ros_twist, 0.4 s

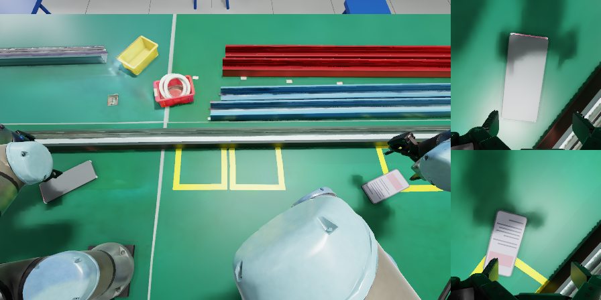R 270 -521 152, 10 -6 -99, 79 61 5, 88. L 298 496 117, 6 -2 -100, 80 60 3, 87. Camera 77 -9 754, 38 -2 -93, -2 -100 1

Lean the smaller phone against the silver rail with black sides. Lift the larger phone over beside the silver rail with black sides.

right_twist: {linear: {x: -0.053, y: -0.072, z: -0.140}, angular: {x: 0.12, y: 0.17, z: -0.47}}
right_gripper: {position: 0.088}
left_twist: {linear: {x: -0.022, y: 0.028, z: -0.083}, angular: {x: 0.05, y: 0.12, z: -0.24}}
left_gripper: {position: 0.087}
